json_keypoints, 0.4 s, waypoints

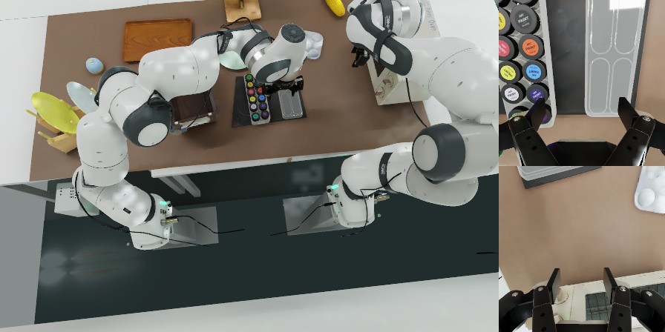R 410 -424 201, -1 0 -100, 98 -18 -1, 57. L 354 -161 83, 1 0 -100, 3 -100 0, 87. Camera -209 7 1086, 28 -2 -96, -10 -99 -1
{"right": {"points": [410.5, -424.1, 321.0, 372.0, -416.7, 201.3, 447.6, -430.7, 200.8]}, "left": {"points": [352.7, -161.4, 203.2, 355.8, -214.7, 83.1, 352.2, -107.5, 83.3]}}

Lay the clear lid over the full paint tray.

{"right": {"points": [410.5, -423.9, 321.3, 371.7, -416.5, 201.6, 447.8, -430.6, 201.1]}, "left": {"points": [383.9, -208.6, 143.2, 386.1, -262.4, 23.2, 382.5, -154.8, 23.2]}}
